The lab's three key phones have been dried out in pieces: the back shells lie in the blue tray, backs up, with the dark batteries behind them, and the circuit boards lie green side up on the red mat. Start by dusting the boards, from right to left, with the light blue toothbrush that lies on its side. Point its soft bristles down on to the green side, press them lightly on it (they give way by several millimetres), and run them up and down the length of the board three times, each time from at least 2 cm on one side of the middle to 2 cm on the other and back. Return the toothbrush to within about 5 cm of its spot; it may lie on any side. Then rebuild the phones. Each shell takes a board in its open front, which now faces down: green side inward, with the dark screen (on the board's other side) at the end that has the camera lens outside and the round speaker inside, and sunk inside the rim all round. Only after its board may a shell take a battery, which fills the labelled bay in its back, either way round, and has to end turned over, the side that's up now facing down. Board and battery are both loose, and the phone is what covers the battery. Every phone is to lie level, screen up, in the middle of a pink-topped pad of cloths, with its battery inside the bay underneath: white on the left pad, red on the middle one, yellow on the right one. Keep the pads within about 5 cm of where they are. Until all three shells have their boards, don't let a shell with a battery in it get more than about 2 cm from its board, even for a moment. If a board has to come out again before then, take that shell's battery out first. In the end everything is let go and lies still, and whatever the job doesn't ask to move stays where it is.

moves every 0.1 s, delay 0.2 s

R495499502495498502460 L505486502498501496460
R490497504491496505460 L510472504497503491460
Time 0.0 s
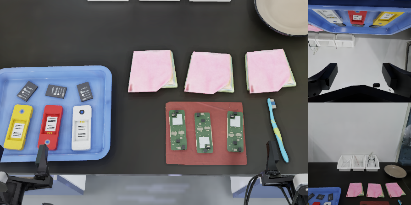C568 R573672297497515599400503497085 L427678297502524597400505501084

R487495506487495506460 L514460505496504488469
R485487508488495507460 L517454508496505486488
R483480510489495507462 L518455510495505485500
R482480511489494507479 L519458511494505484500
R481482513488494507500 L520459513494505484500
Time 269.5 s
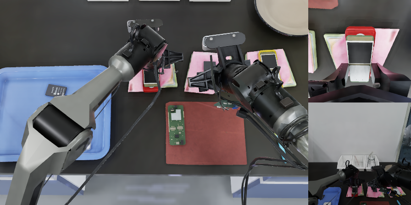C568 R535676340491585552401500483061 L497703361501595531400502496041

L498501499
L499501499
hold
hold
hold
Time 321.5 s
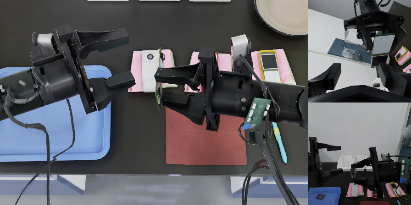C568 R502621306407525527484407532041 L490611314592507539505595470071

R500467493502498512490 L500492495
R500469494502498511490 L500494496
R500470494502498511490 L500496496
R500470493502498512490 L500497497
R500470493502498511490 L500498498
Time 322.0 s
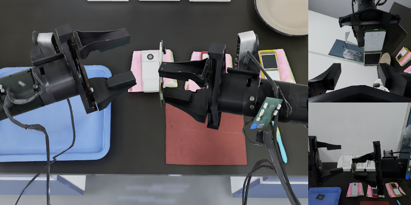C568 R502615305405518527491405530041 L491610313592507538505596471071

R500473494501499510490
R499477494500498509490
R499479495500498509490
R499479495500498508490
R499480495500499508490
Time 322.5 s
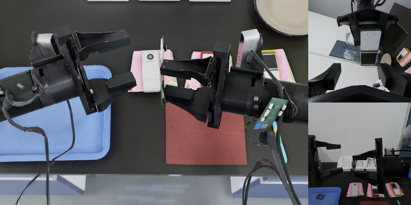C568 R503612305405514527494404528041 L491609312592506538505596472071

R499480495500499508490
R499483496500499507490
R499487497500499505490
R499493499500499503490
R499497499
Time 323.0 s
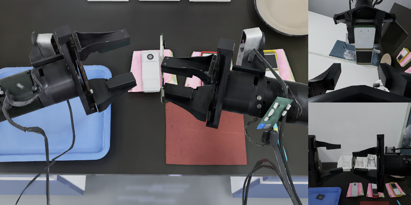C568 R502609304404509527499404529041 L491609312592506538505596472071

hold
hold
hold
L509500500500503500500
L516500500499506500500
L519500500499507501500
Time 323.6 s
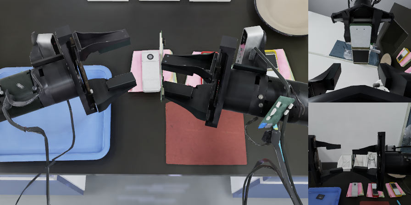C568 R502607304404507526501404528041 L491609312593506537505596472071

L513502503499504501500
L512502503499503500500
L511502502499503500500
L511502502499504501500
L510501503499503501500
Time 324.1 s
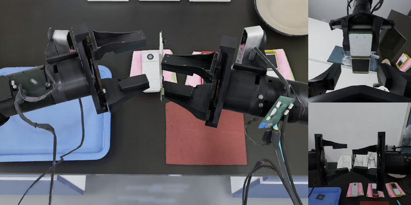C568 R502607304404507526501404528041 L497609311595506531503596471071

L510501502499503500500
L510502502499503500500
L509503502
L506502502
L503500502
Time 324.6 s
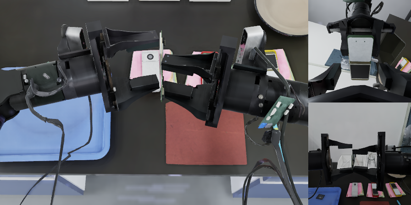C568 R502607304404507526501404528041 L501609311596507526501595470071

L501500502
L500500502
L500500503
L500500503
L500500502
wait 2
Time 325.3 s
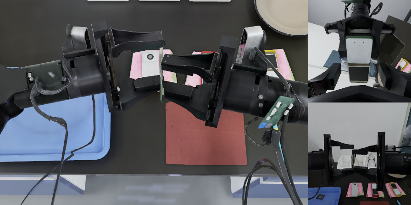C568 R502607304404507526501404528041 L502609311597507525501595470071

hold
L500500501500500500460
L500500501500500500460
L500500500500500500460
L500500500500500501460
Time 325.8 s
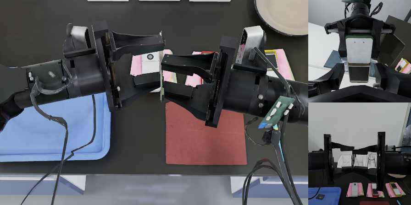C568 R502607304404507526501404528041 L502609311597507525501595470049

L500500500500500501460
L500500500500500500460
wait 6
R500501500500500500522
R500501500500500500522
R500501500500500500519
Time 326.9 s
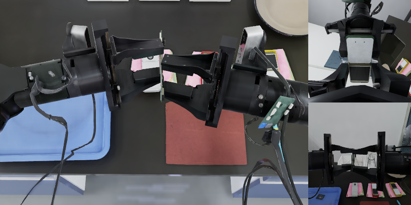C568 R502607304404507526501404528042 L502609311597507525501595470041

hold
hold
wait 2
R514506503501506498500
R528511507503512496500
R530511507503512496500
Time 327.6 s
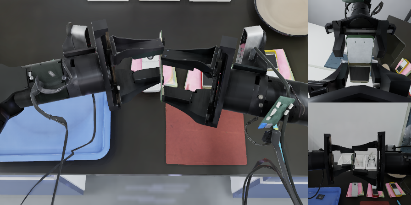C568 R502607304404507527501404528061 L502609311597507525501595470041

R523520510503510490500 L489507504501497504490
R516531515503508485500 L478513507501493507490
R511532514502506485500 L477514507501493508490
R510536517501505483500 L486520508502496512490
R509538520502505481500 L497527510502500516490
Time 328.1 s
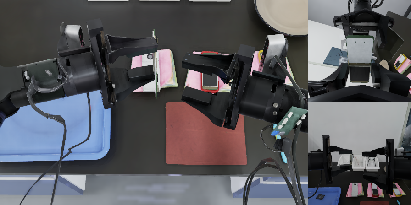C568 R511614306409516537493403525061 L499611314595510530499596471041

R508534520501505483500 L501525509502501515490
R509537522502505482500 L503528514501502517490
R510539523502504480500 L506531516501503519490
R509531521502504484500 L505524513501503516490
R510533521503504482500 L504528514502503517490
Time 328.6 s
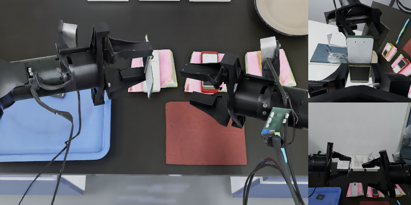C568 R513628310415536539472407524061 L497622318591528530480594472041

R511534523505503480500 L504530516503503519490
R510526520505503484500 L503523513503502515490
R513526522505503483500 L502525515503502516490
R515527524507503481500 L502527518504502518490
R513520522507503484500 L501520515505501515490
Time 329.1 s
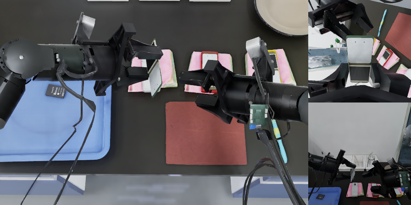C568 R516642314425555537451416523061 L499635324584548525458587473041

R515521523508502483500 L499523517505501517490
R516522525509501481500 L498525520506501519490
R514516522509501484500 L498517517507501515490
R516517524510501482500 L496519520508501517490
R518518526511500480500 L495521523509501519490
